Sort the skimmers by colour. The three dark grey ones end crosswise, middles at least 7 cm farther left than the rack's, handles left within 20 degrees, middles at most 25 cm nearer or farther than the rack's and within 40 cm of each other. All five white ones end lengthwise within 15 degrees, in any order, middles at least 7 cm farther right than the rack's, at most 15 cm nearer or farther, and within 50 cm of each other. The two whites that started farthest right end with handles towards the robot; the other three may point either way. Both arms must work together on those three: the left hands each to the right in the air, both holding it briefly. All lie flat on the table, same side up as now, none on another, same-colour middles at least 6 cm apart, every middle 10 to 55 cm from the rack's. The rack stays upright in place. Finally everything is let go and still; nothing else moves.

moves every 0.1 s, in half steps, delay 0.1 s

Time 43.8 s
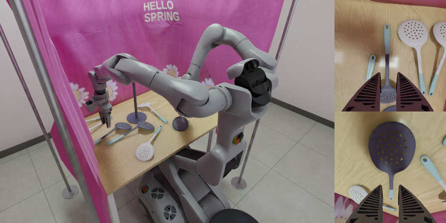C534 R525707552505584554400504504043e569577533 L407700501494600508427490568042e467574443

R499500504
R499500504
R499500504
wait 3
R499518504
R500532506503500500500
R502534504
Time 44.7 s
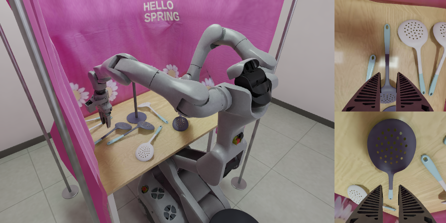C534 R525709553504584555400503503043e568578534 L407700501494600508427490568042e467574443

R502530504
R499524504
R499518504
R500514503
R500514503
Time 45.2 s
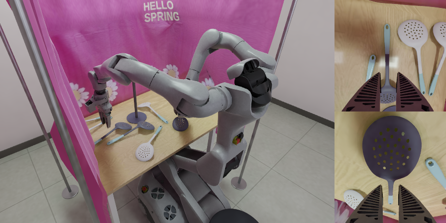C534 R525715554505583555400504503043e567583534 L407700501494600508427490568042e467574443

R500512503
R500512503
R499510504
R499508504
R500506503
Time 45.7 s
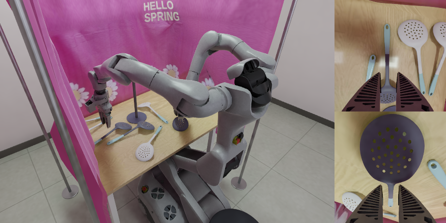C534 R525717554505583555400504503043e566585534 L407700501494600508427490568042e467574443

hold
hold
hold
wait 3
R500500500501500498460
R500500500501500498460
